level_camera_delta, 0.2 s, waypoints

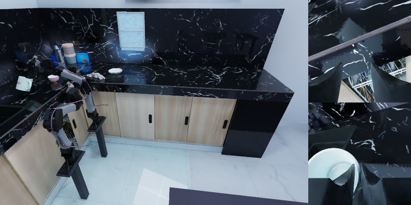R -1015 511 1215, -96 2 -27, -24 44 87, 11. L -770 670 1148, -95 -7 30, 26 34 90, 45. Camera 649, 0 52 85, 100 0 0

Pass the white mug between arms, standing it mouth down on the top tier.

R492516473485490495489 L490455470491494504501
